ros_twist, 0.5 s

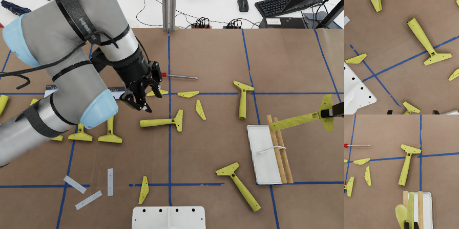R 370 -432 312, 23 29 -93, 1 -96 -30, 9. L 417 47 292, -28 -32 -91, 85 -52 -8, 53. Camera 188 6 779, 36 -2 -93, -2 -100 2

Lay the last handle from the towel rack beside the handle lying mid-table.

right_twist: {linear: {x: -0.006, y: 0.277, z: -0.051}, angular: {x: 0.56, y: -0.15, z: -0.38}}
right_gripper: {position: 0.000}
left_twist: {linear: {x: 0.000, y: 0.000, z: -0.001}, angular: {x: 0.00, y: 0.00, z: 0.00}}
left_gripper: {position: 0.053}
